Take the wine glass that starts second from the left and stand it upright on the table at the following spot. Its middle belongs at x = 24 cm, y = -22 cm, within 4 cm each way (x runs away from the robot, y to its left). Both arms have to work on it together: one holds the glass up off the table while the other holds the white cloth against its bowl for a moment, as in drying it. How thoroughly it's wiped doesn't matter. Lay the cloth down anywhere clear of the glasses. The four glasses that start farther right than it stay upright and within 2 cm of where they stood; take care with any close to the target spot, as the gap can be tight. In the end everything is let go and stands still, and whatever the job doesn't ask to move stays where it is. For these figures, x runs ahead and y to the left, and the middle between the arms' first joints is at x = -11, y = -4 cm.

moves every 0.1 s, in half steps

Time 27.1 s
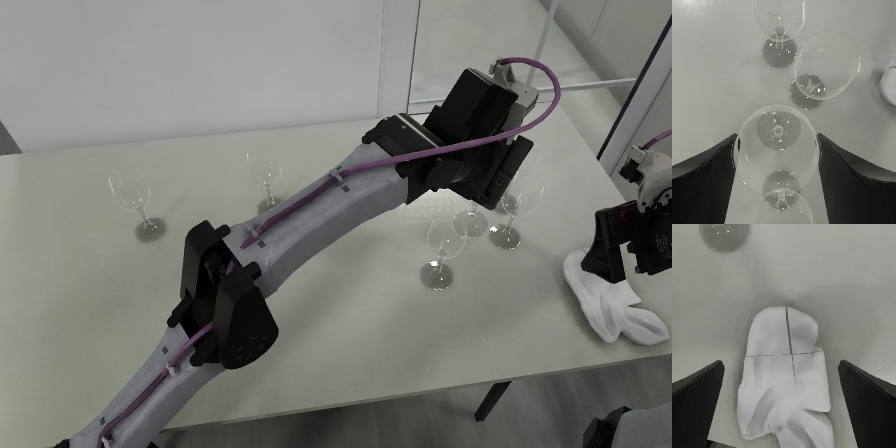C552 R599656359471573562593505537086 L553637379556558558573498432056

R508432494508500494500 L485532519500488508490
R506442494506498496500 L485528519500488508490
R505450490 L485528519500488506490
R504452492506500496500 L489526521502488506490
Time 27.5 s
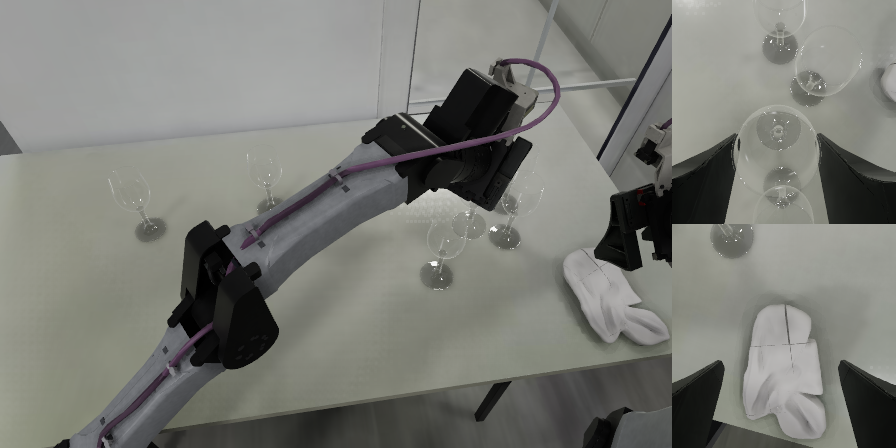C552 R600647359471572563592504538086 L553637378556559558573498432056

R504458494506500496500 L489528521502488506490
R502464492 L487528521502488506490
R504466492 L487530521502488506490
R502470492 L487530519500488506490
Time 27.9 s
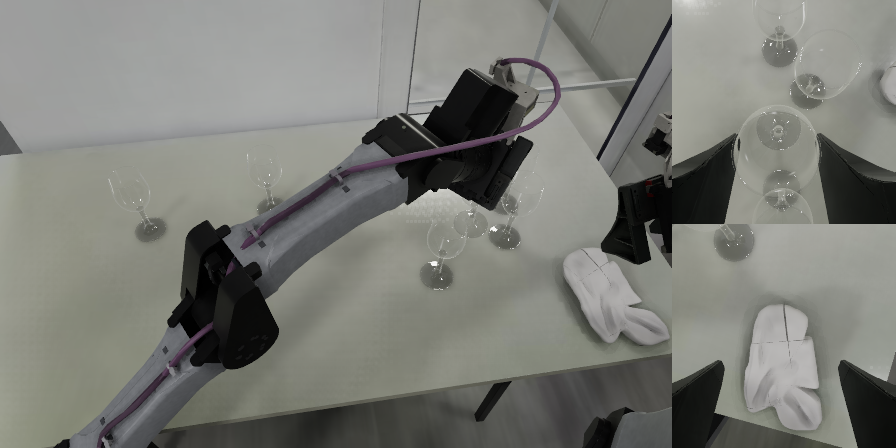C552 R600643358472572563593503538086 L553637379556559558573498432056

R502470492 L485532519500488508490
R500470492 L485528519500488508490
R500472492 L485528519500488506490
R500478494 L489526521502488506490
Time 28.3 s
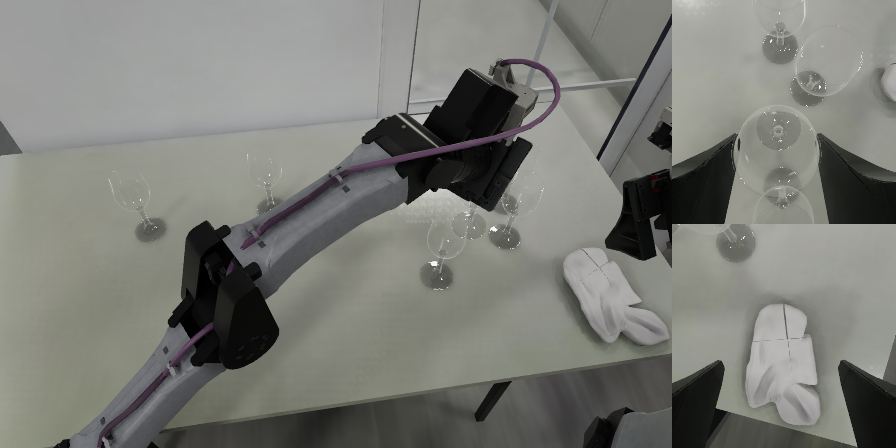C552 R601641358472572563592503538086 L553637378556559558573498432056

R500484494 L487528521502488506490
R500486494 L487528521502488506490
R500488494 L487530519500488506490
R500488494 L485530519500488506490
R500488492 L485530519500488506490
R498488492 L485530519500488508490
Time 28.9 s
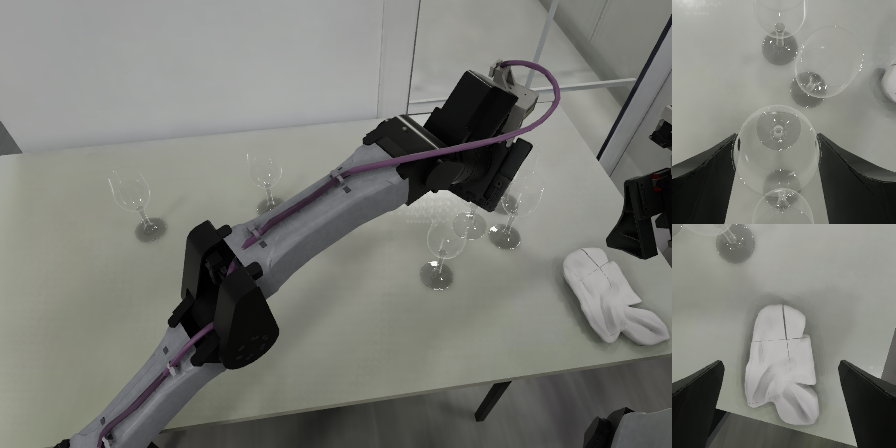C552 R601640358472572563592503538086 L553638378556559558573498432056

R498488494 L485524519502488506490
R498488494 L487522519502488506490
R498488494 L487524521502488506490
R498488494 L485522519502488506490
